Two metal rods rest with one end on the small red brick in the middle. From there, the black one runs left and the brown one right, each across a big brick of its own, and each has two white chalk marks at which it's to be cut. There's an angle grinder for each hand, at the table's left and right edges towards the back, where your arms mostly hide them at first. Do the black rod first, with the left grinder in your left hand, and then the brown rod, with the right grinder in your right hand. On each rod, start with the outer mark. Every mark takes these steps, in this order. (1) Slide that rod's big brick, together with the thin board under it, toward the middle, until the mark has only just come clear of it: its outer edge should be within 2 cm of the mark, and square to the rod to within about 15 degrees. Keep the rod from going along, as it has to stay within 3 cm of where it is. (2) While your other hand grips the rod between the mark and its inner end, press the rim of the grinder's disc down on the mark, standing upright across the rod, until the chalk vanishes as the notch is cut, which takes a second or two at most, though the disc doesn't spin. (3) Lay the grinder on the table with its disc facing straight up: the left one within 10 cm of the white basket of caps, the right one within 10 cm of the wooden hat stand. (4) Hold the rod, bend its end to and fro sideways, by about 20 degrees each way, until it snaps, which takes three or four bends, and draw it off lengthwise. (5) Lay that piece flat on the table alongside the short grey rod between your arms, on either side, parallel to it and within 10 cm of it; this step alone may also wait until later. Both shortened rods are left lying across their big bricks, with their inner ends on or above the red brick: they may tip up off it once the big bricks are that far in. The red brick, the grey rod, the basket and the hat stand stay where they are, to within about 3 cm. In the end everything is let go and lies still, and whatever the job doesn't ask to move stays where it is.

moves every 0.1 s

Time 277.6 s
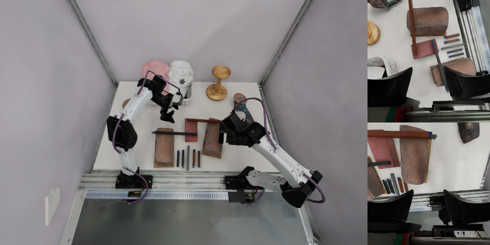C559 R561694340506586551599499489086 L490690377574565483478499403086

R507497495498494502500
R506497495498494502500
R506497495498495502500
R503498495498494502500
R500499495498495502500
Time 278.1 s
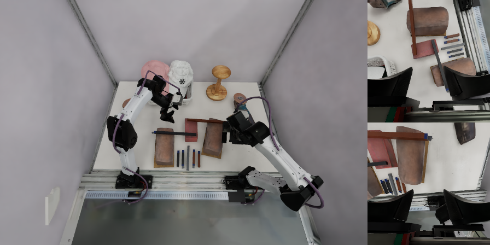C559 R564693340506586550599499489086 L490690377574565483478499403086

R498499495499495502500
R496499494499495502500
R496499495499496502500
R496499495499496502500
R497499495499496502500
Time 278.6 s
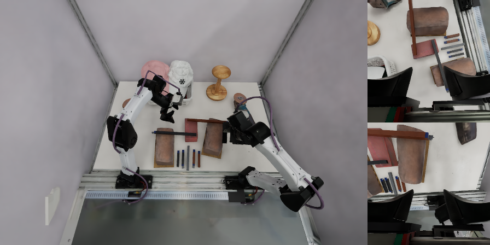C559 R564693340504587550600500492086 L490690377574565483478499403086

R498499496499497501500
R499500498
hold
hold
hold
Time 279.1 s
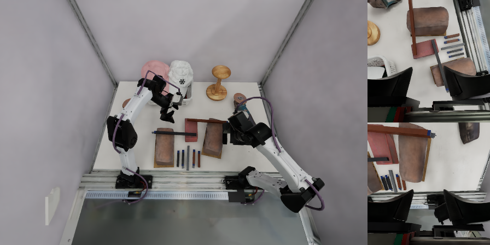C559 R564693339502587549600501494086 L490690377574565483478499403086

hold
hold
hold
hold
hold
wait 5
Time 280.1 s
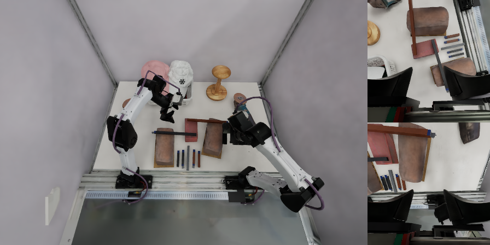C559 R564693339502587549600501494086 L490690377574565483478499403086

hold
